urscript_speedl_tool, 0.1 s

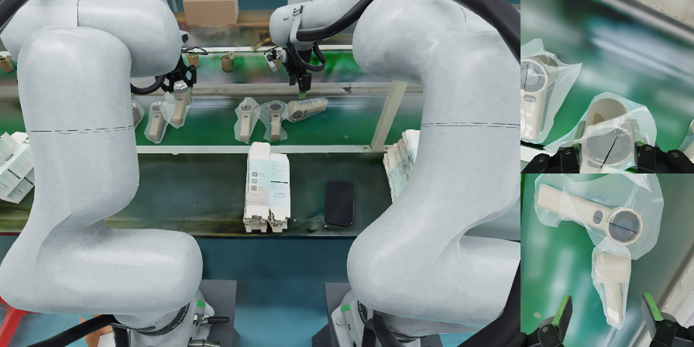R 113 612 818, 1 100 -4, -33 4 94, 75. L -301 618 824, 2 100 2, 93 -3 36, 47. Camera 717, -2 80 59, 100 3 0

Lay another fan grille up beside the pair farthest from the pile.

speedl(in_tool([0.000, 0.000, 0.000, 0.00, 0.00, 0.00]), a=5) # right
rq_move(32) # right
speedl(in_tool([0.000, 0.000, 0.000, 0.00, -0.01, -0.02]), a=5) # left
rq_move(236) # left
